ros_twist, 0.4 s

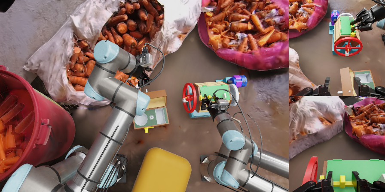R 379 -239 237, 76 4 -65, 5 -100 1, 40. L 441 75 397, 3 -50 -86, -100 -7 0, 48. Camera 136 112 1256, 24 -1 -97, -2 -100 1

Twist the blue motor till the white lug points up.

right_twist: {linear: {x: -0.002, y: -0.047, z: 0.138}, angular: {x: -0.12, y: 0.01, z: 0.18}}
right_gripper: {position: 0.040}
left_twist: {linear: {x: 0.000, y: 0.000, z: 0.000}, angular: {x: 0.00, y: 0.00, z: 0.00}}
left_gripper: {position: 0.048}
